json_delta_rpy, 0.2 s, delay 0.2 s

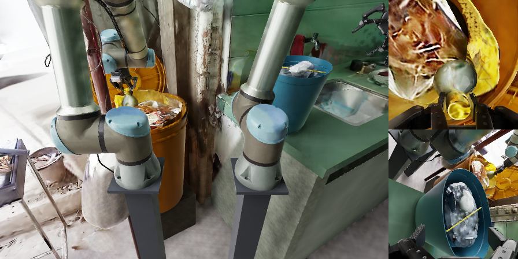R 258 -550 374, 21 67 -71, 59 50 64, 87. L 534 361 63, 29 0 -96, 1 100 0, 36. Camera -565 2 576, 83 1 -56, 1 -100 0

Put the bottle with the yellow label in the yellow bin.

{"left": {"position": {"x": -0.1, "y": 0.6, "z": -0.1}, "grip": 0.72}}
